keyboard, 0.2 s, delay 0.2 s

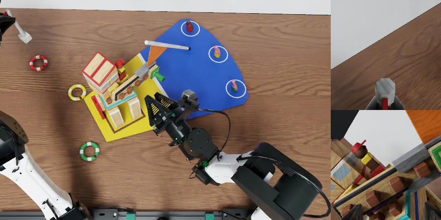R -11 703 301, -61 -9 78, 54 68 50, 45. L -391 618 486, 49 51 71, 79 8 -60, 8. Camera 893, 3 93 36, 100 -3 0

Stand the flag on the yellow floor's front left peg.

L> d43 r35 s18 i1 e1 x8
